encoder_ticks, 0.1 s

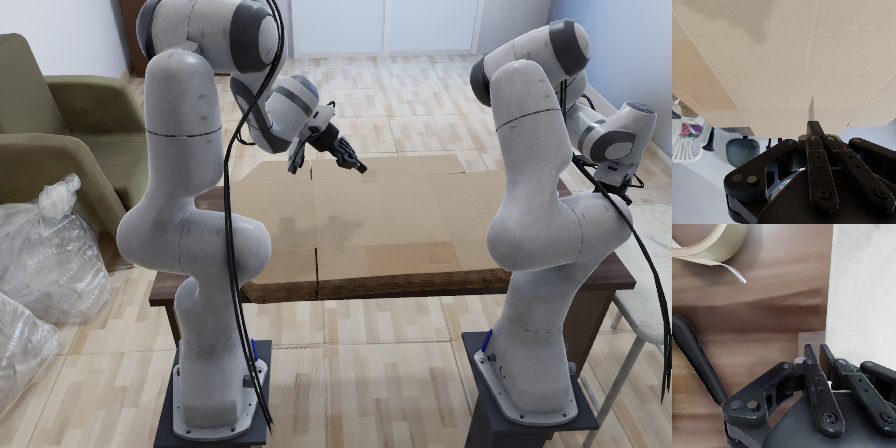R joints 15 46 -55 -120 57 135 103, 437 -665 27, 2 0 -100, -1 -100 0, 12. L joints -14 11 -7 -128 -67 133 120, 499 -18 184, -1 -72 -70, 100 -1 -1, 1. Camera -691 105 895, 80 -4 -60, -5 -100 0
2223,2568,1428,681,2694,3582,3225,12,1887,2178,1968,592,1287,3566,3413,1

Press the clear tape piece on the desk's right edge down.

2224,2560,1429,678,2694,3583,3224,12,1880,2202,1969,624,1303,3580,3389,0
